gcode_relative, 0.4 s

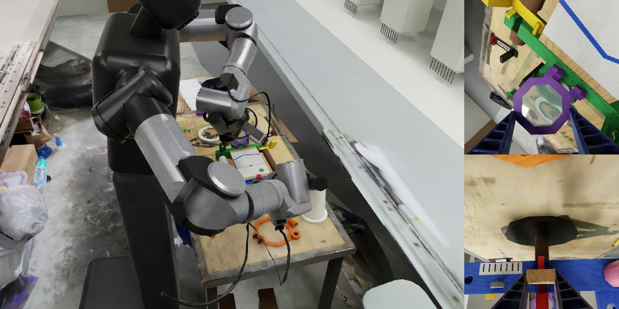R 299 -110 88, -10 70 -70, -99 -15 0, 26. L 259 95 144, 27 55 -79, -62 -53 -58, 55. Camera 113 -981 905, 9 78 -62, 99 -12 0

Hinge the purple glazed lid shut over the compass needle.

T1 G91 G1 X0.0 Y0.0 Z0.0 A0.0 B0.0 C0.0 S0.0
T2 G91 G1 X-1.5 Y9.1 Z-5.6 A-14.1 B-2.0 C-0.1 S15.0
